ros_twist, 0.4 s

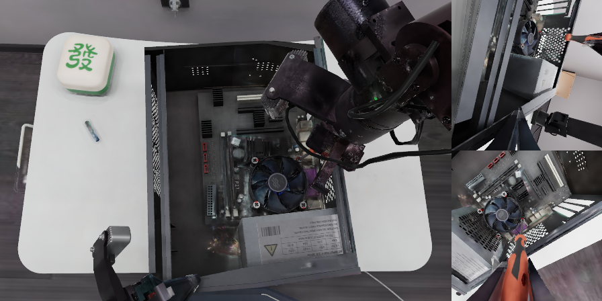R 305 -137 227, 5 7 -100, 85 -53 1, 22. L 131 42 180, 40 -74 -55, 27 -48 84, 0. Camera 158 5 706, 27 -2 -96, -1 -100 1

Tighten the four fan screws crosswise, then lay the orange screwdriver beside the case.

right_twist: {linear: {x: 0.000, y: 0.003, z: 0.000}, angular: {x: 0.10, y: 0.16, z: -2.08}}
right_gripper: {position: 0.000}
left_twist: {linear: {x: 0.002, y: 0.001, z: 0.001}, angular: {x: -0.01, y: 0.00, z: 0.00}}
left_gripper: {position: 0.000}
